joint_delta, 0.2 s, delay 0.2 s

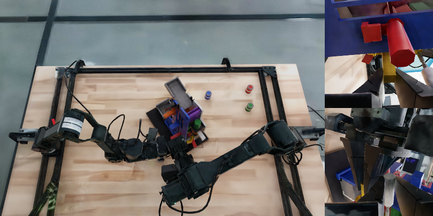R joints 25 125 101 -69 53 -2, -42 -29 145, 75 30 -59, 51 31 80, 11. L joints -9 130 45 82 -19 -86, -22 -46 100, 18 -98 -4, -8 -6 100, 12. Camera -310 11 1041, 43 1 -90, 0 -100 -1

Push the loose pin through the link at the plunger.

R498477463518499495489 L500500500500500500488
